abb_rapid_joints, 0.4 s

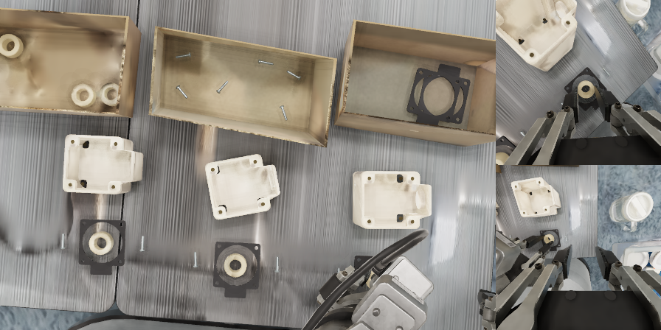R joints -37 36 -60 94 104 -13 41, 217 -250 128, 5 1 -100, -3 -100 -1, 38. L joints 45 -90 63 -48 -68 15 -25, 205 -153 20, 17 -30 -94, -55 -82 16, 25. Camera 308 5 688, 2 0 -100, 11 -99 0
T_ROB_R: MoveAbsJ [-37.2,35.8,-60.4,94.2,104.1,-12.7,40.8], vmax, fine, tool0;
T_ROB_R: g_MoveTo 38.5;
T_ROB_L: MoveAbsJ [45.1,-90.1,63.3,-48.2,-67.6,14.6,-25.4], vmax, fine, tool0;
T_ROB_L: g_MoveTo 24.6;

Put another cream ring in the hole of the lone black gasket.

T_ROB_R: MoveAbsJ [-36.3,33.8,-60.2,96.3,104.1,-13.8,41.0], vmax, fine, tool0;
T_ROB_R: g_MoveTo 39.7;
T_ROB_L: MoveAbsJ [45.0,-88.7,63.0,-51.5,-67.8,15.4,-27.0], vmax, fine, tool0;
T_ROB_L: g_MoveTo 35.8;
